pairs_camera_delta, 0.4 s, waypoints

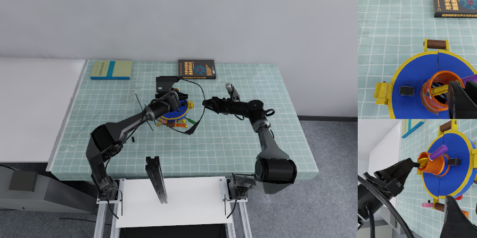R 128 -67 862, -76 -14 64, 55 39 74, 25. L -32 -118 905, -1 -24 97, 100 1 1, 10. Camera 968, 2 -52 -85

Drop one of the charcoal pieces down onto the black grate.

R: position x=+0 y=+0 z=+0 rotation rx=+0.1 ry=+0.0 rz=-0.1 grip=+1 | L: position x=+2 y=+4 z=+4 rotation rx=+0.0 ry=+0.1 rz=+0.1 grip=-10
